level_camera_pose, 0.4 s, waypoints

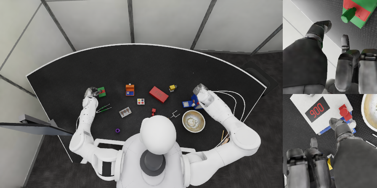R 471 1083 464, 58 80 16, 30 -2 -95, 48, tips -57 -68 198, -53 -125 198, -28 -79 95, -8 -80 88, 11 -86 81. L -389 1212 562, 47 71 53, -87 26 43, 31, tips -50 79 191, -49 120 192, -26 85 90, -5 87 85, 13 92 75. Camera 1293, 0 92 40, 100 0 0
R618771366558580516530498405048t500500500i500500500m500500500r500500500l500500500 L403803391547571553413526543031t500500500i500500500m500500500r500500500l500500500

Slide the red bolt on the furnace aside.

R616774352548586515530500405050t500499500i500501500 L403803391548570553414526543034t500501500i500499500
